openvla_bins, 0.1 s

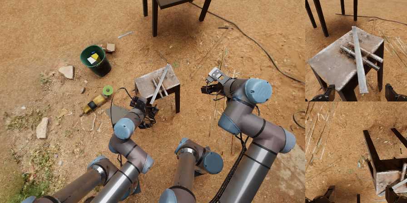R 294 -80 787, -11 -16 98, -96 27 -6, 88. L -22 5 901, 31 -36 88, 89 43 -14, 87. Camera 930, 0 -32 -95

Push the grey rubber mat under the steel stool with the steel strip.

128 128 128 128 128 128 255 130 126 132 129 127 127 191
